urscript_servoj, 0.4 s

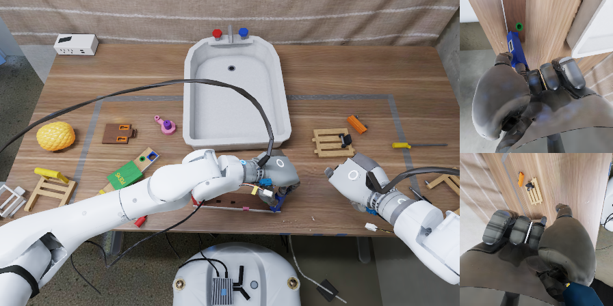R joints -83 -45 25 -146 -54 25 54, 407 -256 183, 32 -36 -88, -88 -45 -14, 34, tips -50 -140 234, -47 -182 234, -20 -142 134, 1 -143 131, 21 -149 123. L joints 5 41 74 -116 32 1 -36, 407 -115 107, -2 0 -100, 67 -75 -1, 26, tips -65 148 219, -65 184 219, -32 149 122, -11 151 120, 9 156 112. Camera 158 9 845, 46 1 -89, -1 -100 -1
servoj([-1.4448, -0.7934, 0.4441, -2.5451, -0.9368, 0.4438, 0.9411]) # right
rq_move(165) # right
set_thumb([-0.050, -0.140, 0.234]) # right
set_index([-0.047, -0.182, 0.234]) # right
set_middle([-0.020, -0.142, 0.134]) # right
set_ring([0.001, -0.143, 0.131]) # right
set_little([0.021, -0.149, 0.123]) # right
servoj([0.0904, 0.7077, 1.2923, -2.0302, 0.5599, 0.0211, -0.6239]) # left
rq_move(186) # left
set_thumb([-0.065, 0.148, 0.219]) # left
set_index([-0.065, 0.184, 0.219]) # left
set_middle([-0.032, 0.149, 0.122]) # left
set_ring([-0.011, 0.151, 0.120]) # left
set_little([0.009, 0.156, 0.112]) # left

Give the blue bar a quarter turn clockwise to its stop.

rq_move(158) # right
set_index([-0.047, -0.181, 0.234]) # right
servoj([-0.0417, 0.6242, 1.3293, -1.7204, 0.5039, -0.4475, -0.5217]) # left
rq_move(255) # left
